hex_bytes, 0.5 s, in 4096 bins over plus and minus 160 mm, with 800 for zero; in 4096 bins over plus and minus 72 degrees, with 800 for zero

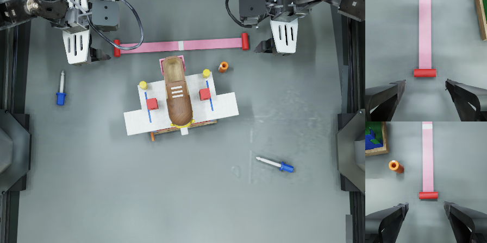R 170 660 249, -36 93 -4, -4 3 100, 58. L -187 662 233, 37 93 1, 5 0 -100, 57. Camera 714, -1 100 7, 100 1 0

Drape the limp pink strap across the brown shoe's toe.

7D88019947F880880216880E7F59877F07F983617B
